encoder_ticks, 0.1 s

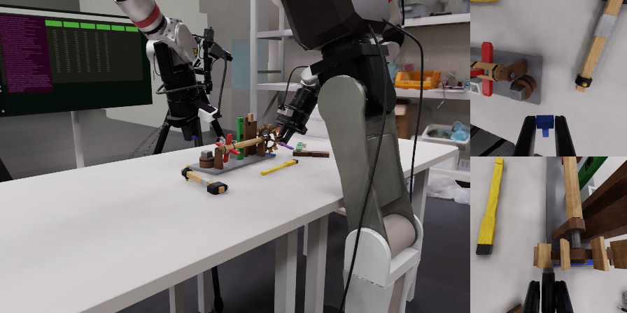R joints -14 -46 28 -90 103 -46 -9, 256 -185 62, 13 57 -81, 96 12 24, 15. L joints -56 70 -80 -111 -123 -39 14, 271 202 127, 8 -27 -96, -20 94 -28, 19. Camera -592 821 316, 72 -66 -24, -68 -74 0
1883,1525,2369,1028,3220,1523,1948,15,1406,2849,1142,786,653,1600,2213,19

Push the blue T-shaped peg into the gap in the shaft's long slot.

1884,1525,2369,1032,3217,1524,1943,9,1478,2832,1230,759,644,1579,2045,6
